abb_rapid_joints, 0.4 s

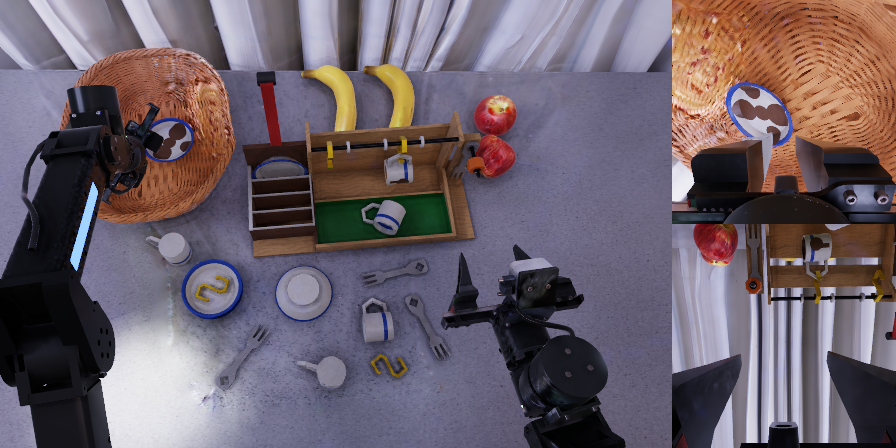R joints 9 76 13 51 6 1, 354 -210 198, 97 7 -21, -6 100 2, 71. L joints 4 155 133 -37 3 -51, 632 296 69, 52 0 -85, -70 57 -43, 23. Camera 156 18 804, 40 -5 -92, -9 -100 1
T_ROB_R: MoveAbsJ [9.4,76.1,12.7,51.2,6.4,0.8], vmax, fine, tool0;
T_ROB_R: g_MoveTo 71.2;
T_ROB_L: MoveAbsJ [4.0,154.6,133.1,-37.1,3.4,-51.2], vmax, fine, tool0;
T_ROB_L: g_MoveTo 22.5;

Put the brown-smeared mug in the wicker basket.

T_ROB_R: MoveAbsJ [16.5,110.7,32.1,62.0,15.2,1.5], vmax, fine, tool0;
T_ROB_R: g_MoveTo 59.4;
T_ROB_L: MoveAbsJ [6.3,129.2,100.3,-32.4,8.3,-47.8], vmax, fine, tool0;
T_ROB_L: g_MoveTo 22.2;
